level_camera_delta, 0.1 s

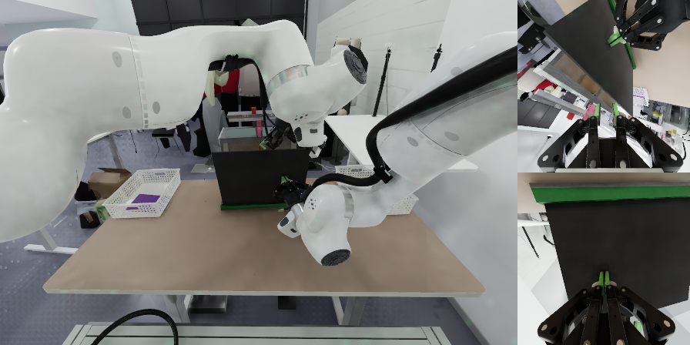R 77 390 664, -22 0 98, -98 0 -22, 0. L 16 234 645, -44 63 64, -47 44 -76, 24. Camera 547, -2 47 88, 100 4 0

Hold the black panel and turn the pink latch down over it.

R499501519500499500501 L492497505514520519499
